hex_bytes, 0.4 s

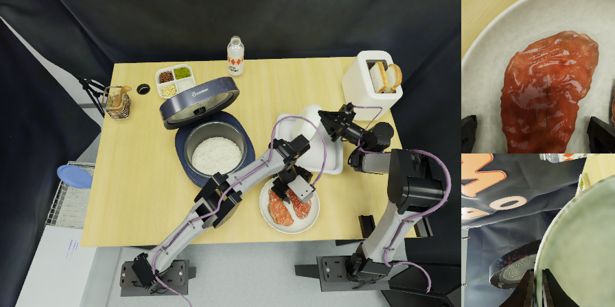R 286 750 461, -82 -7 56, -15 98 -11, 6. L 217 909 237, 42 81 -40, -77 10 -63, 81. Camera 939, -2 92 39, 100 2 0

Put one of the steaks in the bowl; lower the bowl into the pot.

8048048017FB7FC806FFF8018028077F77FD7FA1AC
